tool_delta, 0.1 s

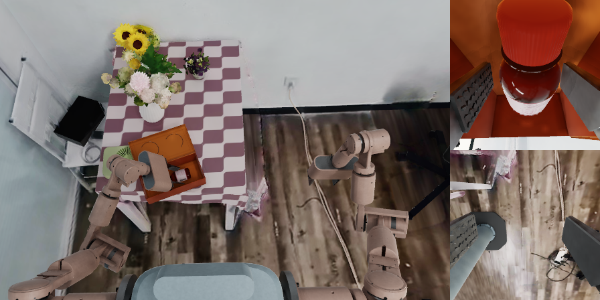R 378 1156 430, 1 100 2, 100 -1 0, 82. L -174 1257 485, 52 83 18, -31 -1 95, 64. Camera 1285, 1 90 43, 100 -1 0

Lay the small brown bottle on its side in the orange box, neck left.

L493499485500500500499
